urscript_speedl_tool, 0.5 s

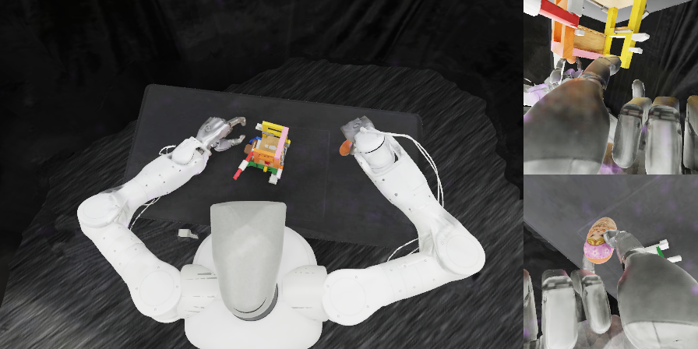R 296 1028 425, 24 97 4, 10 2 -99, 28, tips -44 -78 198, -44 -116 199, -24 -78 98, -3 -82 92, 18 -87 80. L -77 1058 491, 74 60 31, 4 -50 87, 32, tips -46 73 197, -45 112 197, -25 75 101, -5 78 96, 15 80 86. Camera 1288, -1 96 30, 100 1 0

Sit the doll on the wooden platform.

speedl(in_tool([-0.039, -0.031, -0.033, 0.04, -0.01, -0.08]), a=5) # right
rq_move(255) # right
set_thumb([0.000, 0.000, 0.000]) # right
set_index([0.000, 0.000, 0.000]) # right
set_middle([0.000, 0.000, 0.000]) # right
set_ring([0.000, 0.000, 0.000]) # right
set_little([0.000, 0.000, 0.000]) # right
speedl(in_tool([0.000, 0.000, 0.000, 0.00, 0.00, 0.00]), a=5) # left
rq_move(166) # left
set_thumb([0.000, 0.000, 0.000]) # left
set_index([0.000, 0.000, 0.000]) # left
set_middle([0.000, 0.000, 0.000]) # left
set_ring([0.000, 0.000, 0.000]) # left
set_little([0.000, 0.000, 0.000]) # left
